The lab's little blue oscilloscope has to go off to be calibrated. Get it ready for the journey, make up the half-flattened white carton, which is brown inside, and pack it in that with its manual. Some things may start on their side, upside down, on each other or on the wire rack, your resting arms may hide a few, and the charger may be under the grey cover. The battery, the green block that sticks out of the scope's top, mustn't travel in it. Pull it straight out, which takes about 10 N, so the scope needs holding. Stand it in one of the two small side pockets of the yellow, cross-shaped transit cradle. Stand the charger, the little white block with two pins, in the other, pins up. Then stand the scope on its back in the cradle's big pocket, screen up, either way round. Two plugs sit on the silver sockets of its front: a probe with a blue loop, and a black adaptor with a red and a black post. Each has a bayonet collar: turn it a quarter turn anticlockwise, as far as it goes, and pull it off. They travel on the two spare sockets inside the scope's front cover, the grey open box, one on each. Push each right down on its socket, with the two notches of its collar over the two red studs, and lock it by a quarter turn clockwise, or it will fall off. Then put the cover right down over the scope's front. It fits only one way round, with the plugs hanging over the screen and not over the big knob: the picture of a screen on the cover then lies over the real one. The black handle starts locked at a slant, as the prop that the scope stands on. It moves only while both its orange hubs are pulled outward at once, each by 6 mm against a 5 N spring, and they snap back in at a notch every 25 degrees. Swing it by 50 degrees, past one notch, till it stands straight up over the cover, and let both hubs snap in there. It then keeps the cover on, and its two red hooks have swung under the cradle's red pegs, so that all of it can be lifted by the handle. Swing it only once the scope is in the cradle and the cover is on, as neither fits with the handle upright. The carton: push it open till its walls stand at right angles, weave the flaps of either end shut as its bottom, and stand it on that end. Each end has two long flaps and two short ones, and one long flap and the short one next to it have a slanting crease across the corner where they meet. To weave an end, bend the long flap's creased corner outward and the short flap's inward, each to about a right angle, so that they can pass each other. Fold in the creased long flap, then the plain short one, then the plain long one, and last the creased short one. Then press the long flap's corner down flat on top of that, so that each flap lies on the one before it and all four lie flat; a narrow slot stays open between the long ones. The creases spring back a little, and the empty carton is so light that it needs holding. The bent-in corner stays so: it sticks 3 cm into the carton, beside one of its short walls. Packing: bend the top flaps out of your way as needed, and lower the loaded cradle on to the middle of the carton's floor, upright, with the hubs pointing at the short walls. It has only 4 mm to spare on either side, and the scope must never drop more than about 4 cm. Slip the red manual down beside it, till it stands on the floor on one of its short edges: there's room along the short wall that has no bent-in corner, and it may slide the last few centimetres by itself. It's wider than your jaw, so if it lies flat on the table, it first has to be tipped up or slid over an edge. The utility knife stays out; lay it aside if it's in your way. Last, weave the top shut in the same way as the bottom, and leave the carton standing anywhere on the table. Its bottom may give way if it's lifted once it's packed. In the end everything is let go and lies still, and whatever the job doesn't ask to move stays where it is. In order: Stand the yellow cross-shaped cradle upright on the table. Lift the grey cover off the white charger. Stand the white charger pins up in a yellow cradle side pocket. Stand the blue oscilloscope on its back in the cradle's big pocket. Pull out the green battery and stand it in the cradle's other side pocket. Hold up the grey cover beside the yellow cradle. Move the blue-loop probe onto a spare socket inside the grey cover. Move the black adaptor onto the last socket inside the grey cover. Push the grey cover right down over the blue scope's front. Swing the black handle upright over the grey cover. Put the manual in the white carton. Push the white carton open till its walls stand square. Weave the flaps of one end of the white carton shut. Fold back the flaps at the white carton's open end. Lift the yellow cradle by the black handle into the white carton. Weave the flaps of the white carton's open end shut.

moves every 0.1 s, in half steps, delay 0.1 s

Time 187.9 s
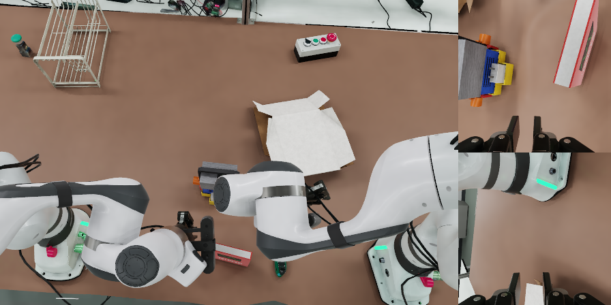C565 R565715321576564514439577480028e613612295 L476730301516593533504533406021e358615283

R528500515494538493500 L507502503465482508505
R527500513494538493506 L507502503465484508507
R524498514494538495500 L512498503463484507505
R523500513494536495506 L513498506464484505508
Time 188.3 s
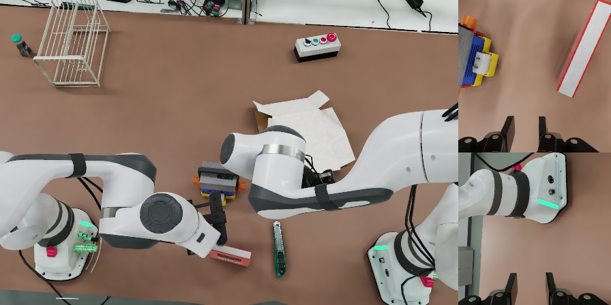C565 R571715324579561489438578494034e612612299 L478730303508599512517510402030e365612291

R522498510494536495500 L514496509465484503505
R520500509494538493505 L518494509464484501508
R517500510492538494500 L520492509462484500505
R515500510492538494505 L523490513463486498508
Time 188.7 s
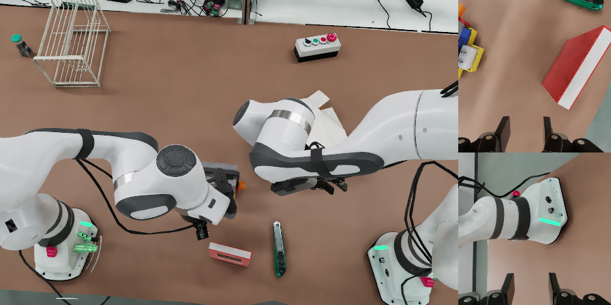C565 R576715326574557465441581507040e612613304 L482728306507599488530487406040e370610298

R514500509494538495500 L526488515466486497500
R514500509494536495500 L529486518464484496508
R515500511492536494500 L529486523465484495500
R512504512492536494500 L529484532466484493506
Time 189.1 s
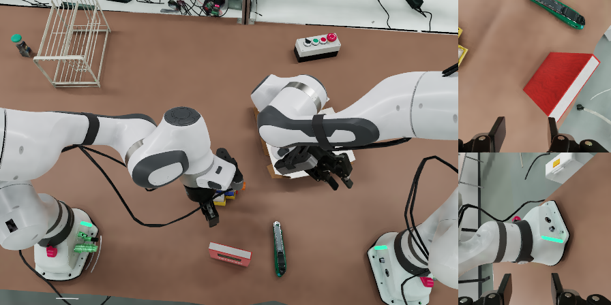C565 R580714328561552440448583519044e612614309 L489724311514592463542461418051e376609305

R511504514492538494500 L530484534467484491500
R508502515492538494505 L532480540468482489500
R508500517491536496505 L534482545468482487500
R505504518491536496500 L534480549469482485500
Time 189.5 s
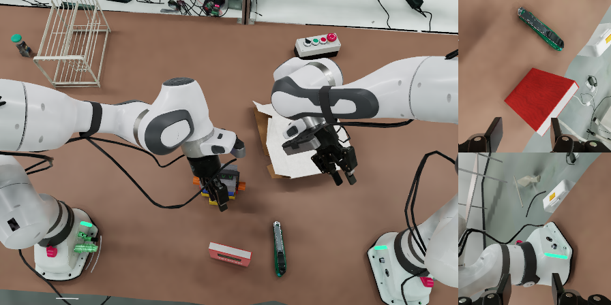C565 R582715331546547425457586527048e613615313 L494720318525582448548443433053e381609311

R503504517491536496500 L535478552472482485500
R502502510493522497500 L521488534483488490500
R504502511494520495500 L520490534485490490500
R499502511494524495500 L523486544482484487500
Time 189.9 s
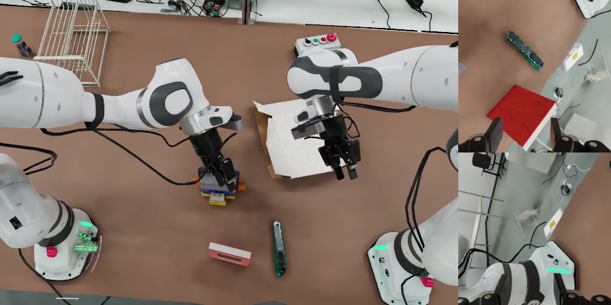C565 R582715334529541414466589531050e614616318 L501716328539569439549429450053e385610317

R503504517495524497500 L520488551482486487500
R508504519494522499500 L514492549484488488500
R500504513493522497500 L521486550484486486500
R502506514493524497500 L517488557487486485500
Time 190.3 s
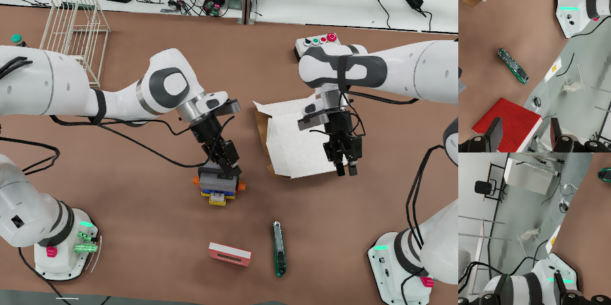C565 R582716337513537408473591532050e615617321 L505712340553557437547419465053e387611322

R508506519492524498500 L510492558488486488500
R505504518492524498500 L515488558489484486500
R504504520493524497500 L514488564487484485500
R508508521493524497500 L508492568487484485500
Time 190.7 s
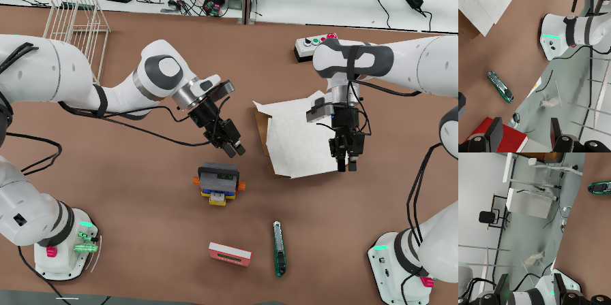C565 R584717341496532405479592532050e616618325 L507709353565547439542412477053e389612327

R506506520493524497500 L510492569492484485500
R505506522492524498500 L510490569492484485500
R504506515496514500500 L505496540494490490500
R506506516496514500500 L503498546494490490500
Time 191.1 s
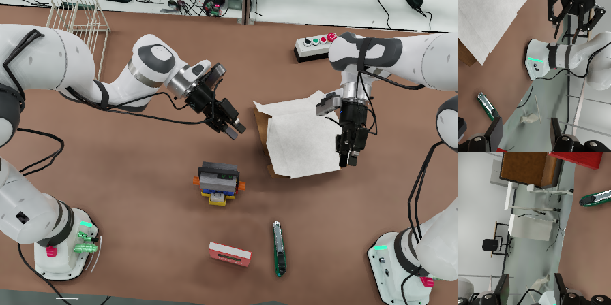C565 R585718345481528406485594531050e617619329 L508707366574537444535407486053e390614332

R504506520495518497500 L502494556494486488500
R509510528492526498500 L499492577493482486500
R509506518494516499500 L499500544495490491500
R506506516494514499500 L501500540497490492500
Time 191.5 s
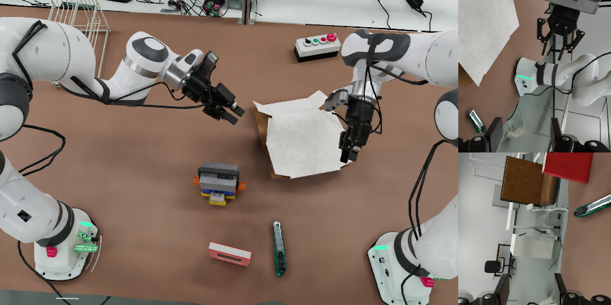C565 R586719349469525408489595529050e619621331 L508705377581530450530405492053e391615336

R504508520494516499500 L499496555498486490500
R511512532492526498500 L490498577498482486500
R512508521494516499500 L492504545498490490500
R508506517496514500500 L494502541499490493500
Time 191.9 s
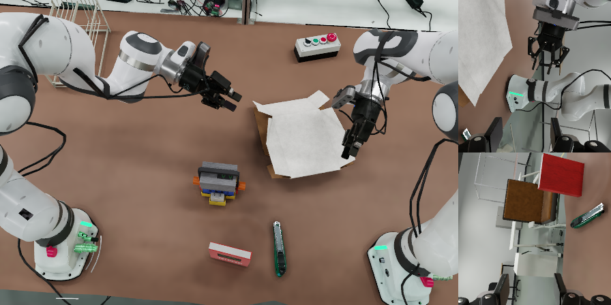C565 R588721353457521412493596527050e620622335 L507704388588523458524403496053e391616339

R506510520494516499500 L490498555500486491500
R514516531492524498500 L482498576499482488500
R515512520494516499500 L488506545497490492500
R509510518496514500500 L492504540501490494500
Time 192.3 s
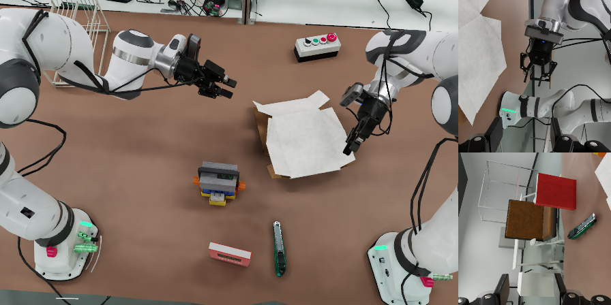C565 R590723358446518418497597523050e622624338 L504703399592517466518402499053e391617343

R509514524494518499500 L488500554502486492500
R520522532491524500500 L477500573501482489500
R517516519493516501500 L485506546499490493500
R513514519495514502500 L490504544501490494500
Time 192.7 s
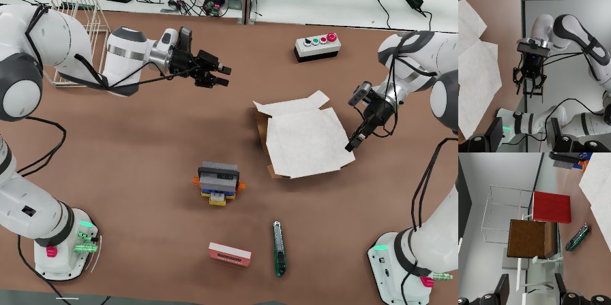C565 R593726363435514425499598520050e624627342 L501702411596512475512401500053e390619346

R512516526496518500500 L489500557502486492500
R526526534493524501500 L478502576501482489500
R521518521493516501500 L483506545500490491500
R515518520495512502500 L488504543502490492500
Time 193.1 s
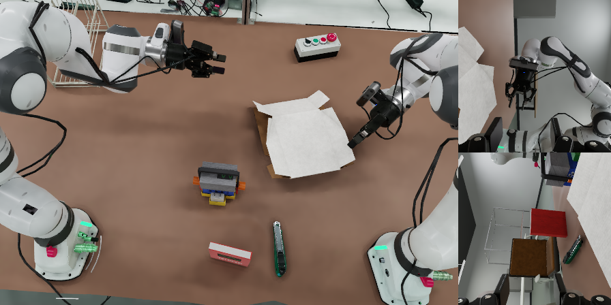C565 R597730368424511436501599515050e627630347 L497702423599506484506400500053e390621351

R516524527496516500500 L487500556502486492500
R532532535493524501500 L478502576500482491500
R527520522493518501500 L485506546499490493500
R524522525494518504500 L498506514
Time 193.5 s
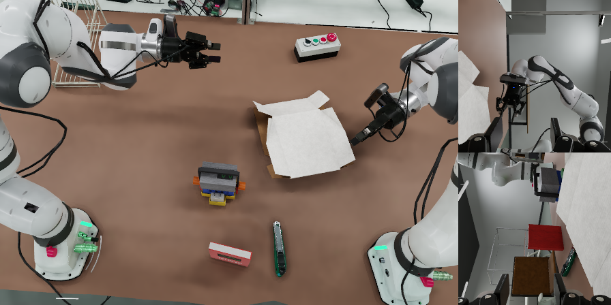C565 R601734373417508445502599512050e629634351 L494701433600501493501400500053e390623354

R525534536492522503500 L504506497
R534538536492524503500 L502506501
R542536533492524503500 L499506502
R532532540493524501500 L499506502
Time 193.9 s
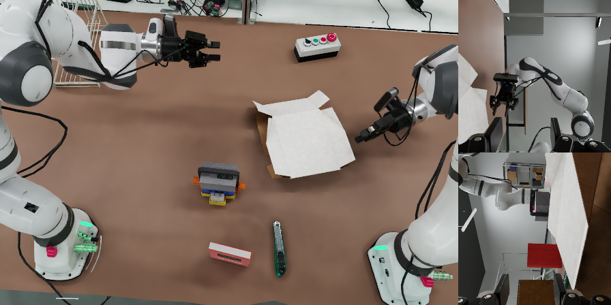C565 R607740379409504459501600507050e634641357 L494701434600500493500400500053e390623355

R526532534493522501500 L500506500
R527536526492520503500
R519530525494516504500
R517530526495516502500
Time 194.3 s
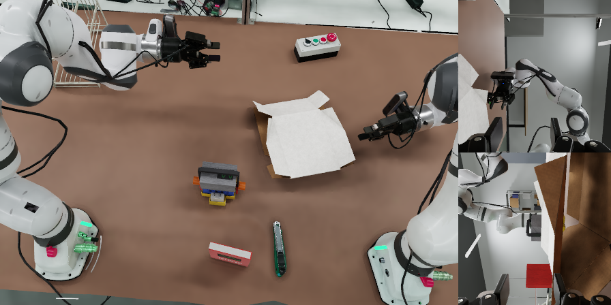C565 R613747387403501475501600502050e639647360 L494701434600500494500400500053e390624355

R511522514496510503500
R499518506
R488518501
R487522500498500499500
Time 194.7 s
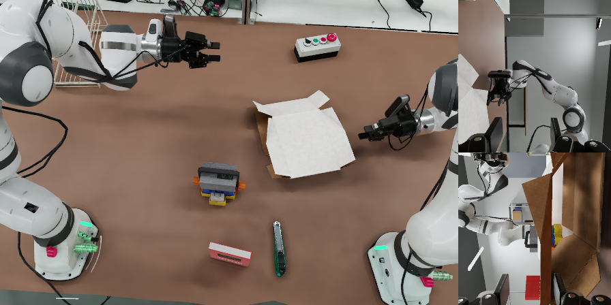C565 R614751389402500480500600501050e641650362 L494701434600500494500400500053e390624355

R492520498
R496514500
R494514499
R492516498497502501500
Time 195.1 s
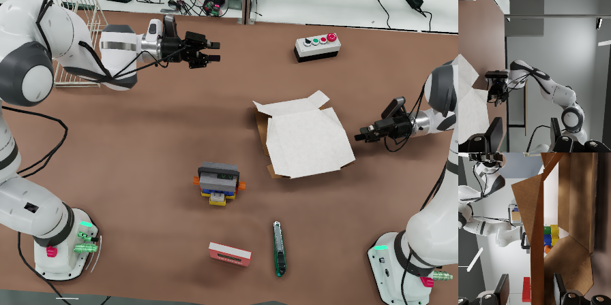C565 R611754389402500481500600500050e641652363 L494701434600500494500400500053e390624355

R495516497
R498510499
hold
hold
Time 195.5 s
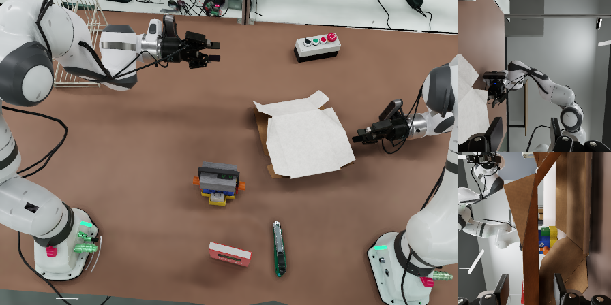C565 R611756389402500482500600500050e641653364 L494701434600500494500400500053e390624355

hold
hold
R471502491
R442502486
R442504486
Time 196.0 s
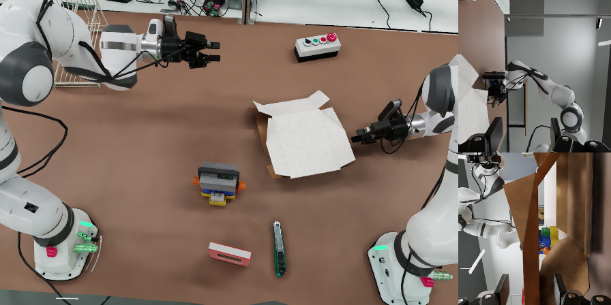C565 R608756388402499482499600499050e640653364 L494701434600500494500400500053e390624355

R450502489
R456498495
R468498494
R464500492
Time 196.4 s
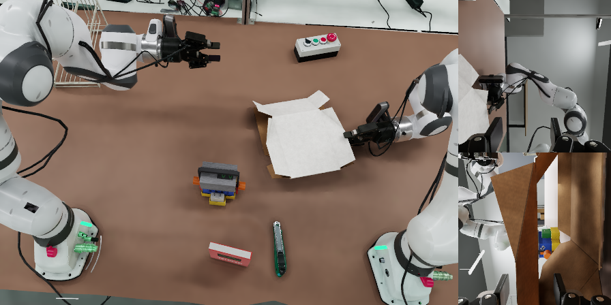C565 R597756386402499481499600499050e635650363 L494701434600500494500400500053e390624355

R469498496
R466500493
R476500495
R482500496
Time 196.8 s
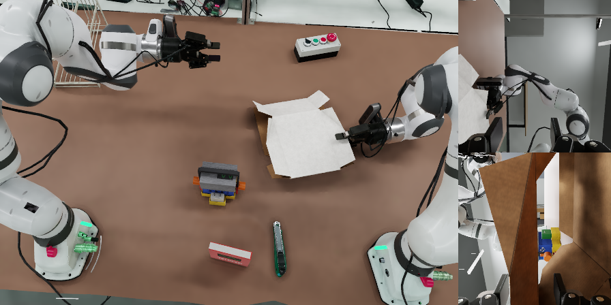C565 R590756385402499481500600499049e632648362 L494701434600500494500400500053e390624355

R486498498
R482500496
R481500498
R486500498
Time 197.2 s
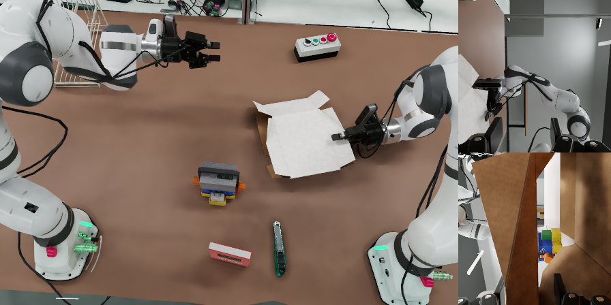C565 R587756384402499481499600499049e631647361 L494701434600500494500400500053e390624355

R494506499501500498477
R500512500501500498477
R500512500502500501481
R500508500502500501465
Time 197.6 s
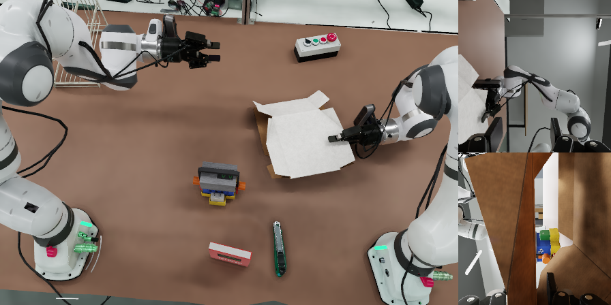C565 R586758384402500481500600500026e630648361 L494702434600500494500400500053e390624355

R500502500500500500473
R499498502500500500475
R500500500500500500486
hold
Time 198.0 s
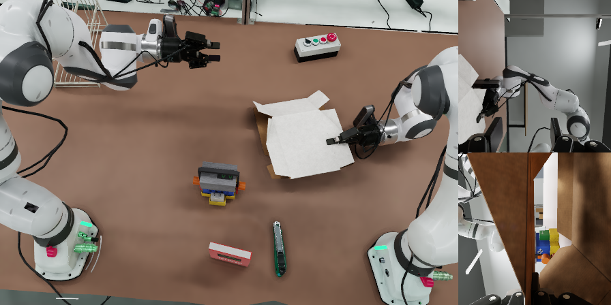C565 R586758384402500481500600500004e631648361 L494702434600500494500400500053e390624355

hold
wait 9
R499458502
R498416504
R486388511500504500496
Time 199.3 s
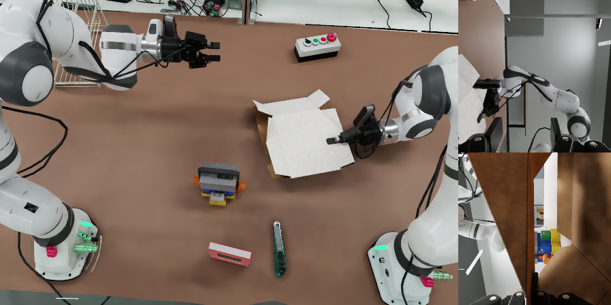C565 R586751384402499481499600500004e631643358 L494702434600500494500400500053e390624355

R474396517499506497496
R459414521498508499496
R455414525498510499496
R458410529500512500496
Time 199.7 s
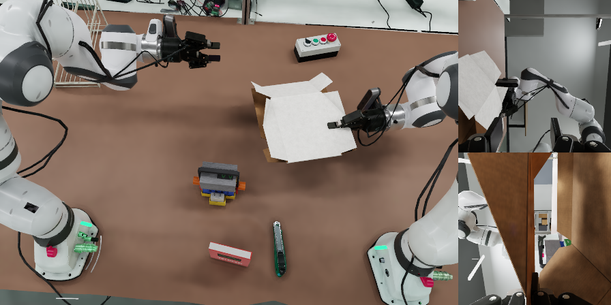C565 R580733388401499486499600500004e631630346 L494702434600500494500400500053e390624355

R460410528501512498496
R459410527498510499496
R455412530498510499496
R456412528500510500496
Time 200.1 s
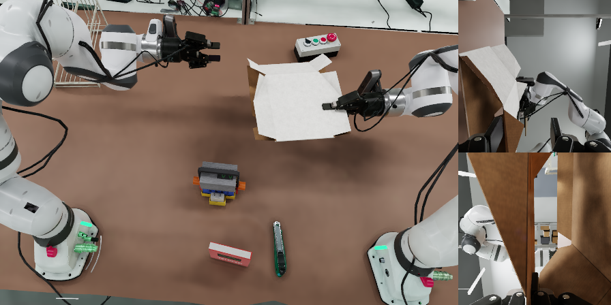C565 R572715394400500493500600500004e632619331 L494702434600500494500400500053e390624355

R458412529498510499496
R459410527498510499496
R458410529500512500496
R459412527500512500496
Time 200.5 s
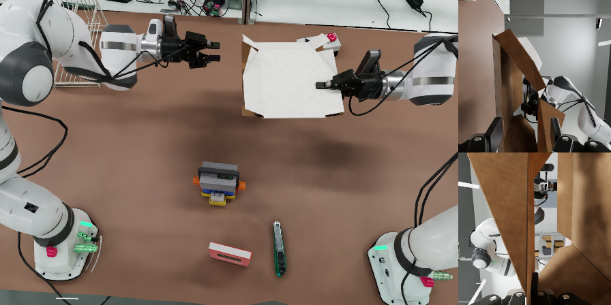C565 R563696401400500500500600500004e633612316 L494702434600500494500400500053e390624355

R459414527498510499496
R474448517
R492482507
R504506500
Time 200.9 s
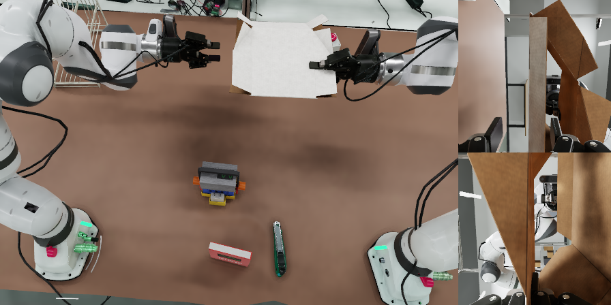C565 R556683405400501506501600500004e635610307 L494702434600500494500400500053e390624355

hold
R500494500
R500496500
hold
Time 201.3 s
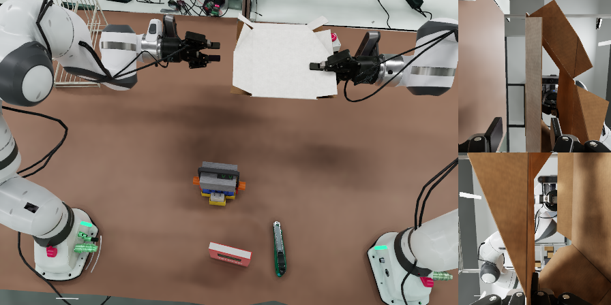C565 R557684405400500506500600500004e635610307 L494702434600500494500400500053e390624355

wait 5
L530498497502498501500
L560498491504496500500
L564500491
L555502495
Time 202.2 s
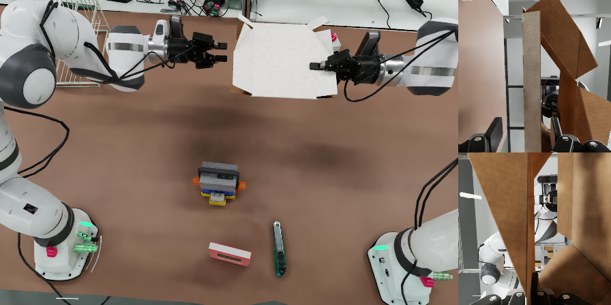C565 R557683405400500506500600500004e635610307 L504701432600500495500400499053e393624355

L549500503
L560498500
L556502498
L537500502
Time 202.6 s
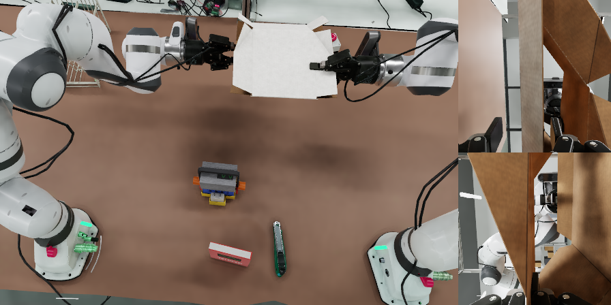C565 R557683405400500506500600500004e635610307 L513701432600500495500400498053e396626356

L525500503
L524500500
L522500500
L517498501
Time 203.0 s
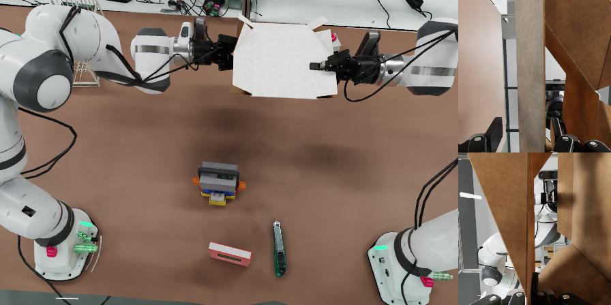C565 R557683405400500506500600500004e635610307 L519701432600500495500400498053e399628357

L511500501
L506506501500498500481
L502512501500498500481
L500514500500500500485
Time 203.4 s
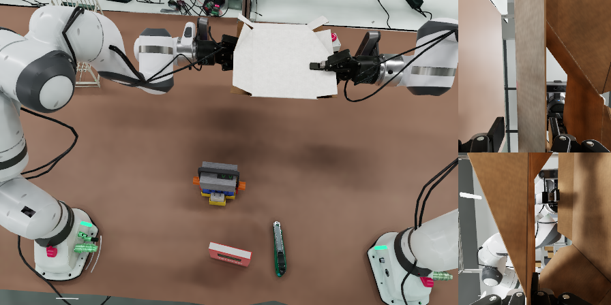C565 R557683405400500506500600500004e635610307 L521702432600500496500400498039e400629357

L498512499500500500495
L498504499500500500466
L498500499501500498466
L500498500501500498466
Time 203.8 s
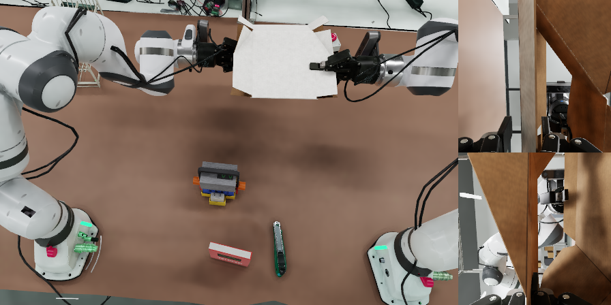C565 R557684405400500506500600500004e635610307 L521704432600501496500400499029e400630358

L498498499500500500476
L498500499500500500485
L498498499500500500495
hold
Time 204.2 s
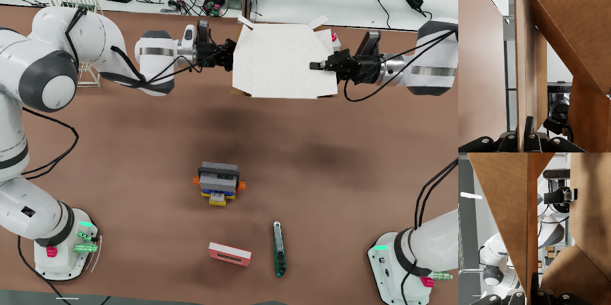C565 R557683405400500506500600500004e635610307 L521704432600500496500400499004e400630358

hold
hold
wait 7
L502514486
L502528472
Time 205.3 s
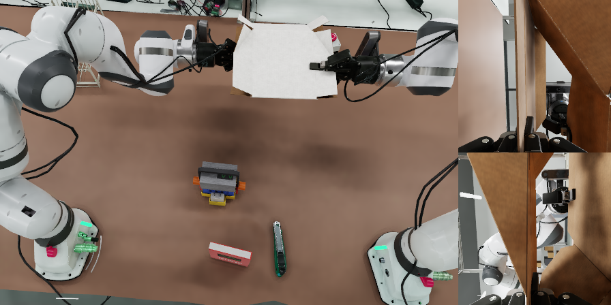C565 R557684405400500506500600500004e635610307 L521704432600500496500400498004e400629358

L501538461
R499496502 L501534461
L501526461
L502524459
